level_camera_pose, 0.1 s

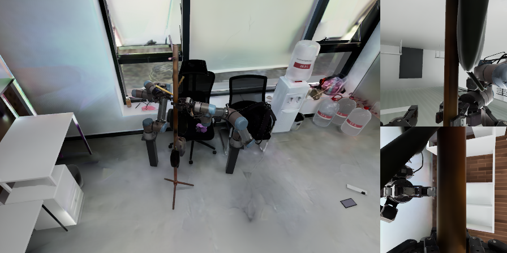R -106 954 1282, -96 -2 27, -27 0 -96, 36. L -168 1016 1365, 60 1 -80, 80 1 60, 88. Camera 2319, 2 69 73, 100 -2 0
R473739571404498527473500404036 L458754591560501420580501560088

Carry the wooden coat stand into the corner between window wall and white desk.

R473737574404497529471499404000
